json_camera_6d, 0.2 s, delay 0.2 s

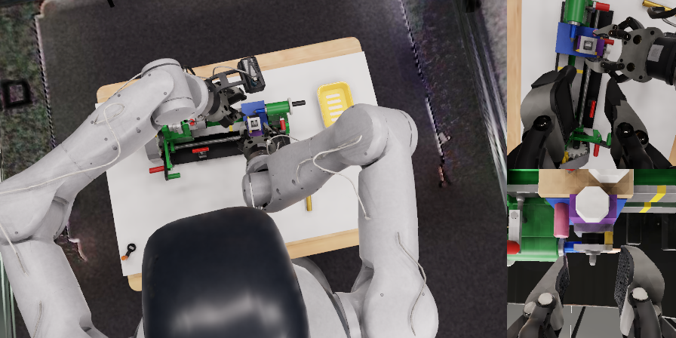R 4 -105 1250, -10 -60 79, -99 16 0, 41. L -35 -133 1078, 48 1 88, 33 92 -19, 22. Camera 1361, 0 -15 -99
{"right": {"position": [0.004, -0.105, 1.250], "rotation": [0.127, 0.784, 0.608, -0.987, 0.161, -0.002], "gripper": 0.041}, "left": {"position": [-0.035, -0.133, 1.078], "rotation": [0.813, -0.380, -0.441, 0.330, 0.925, -0.188], "gripper": 0.022}}

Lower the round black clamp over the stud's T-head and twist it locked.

{"right": {"position": [0.022, -0.097, 1.191], "rotation": [0.075, 0.826, 0.558, -0.961, 0.209, -0.180], "gripper": 0.041}, "left": {"position": [-0.046, -0.085, 1.095], "rotation": [0.866, -0.348, -0.360, 0.338, 0.937, -0.094], "gripper": 0.022}}
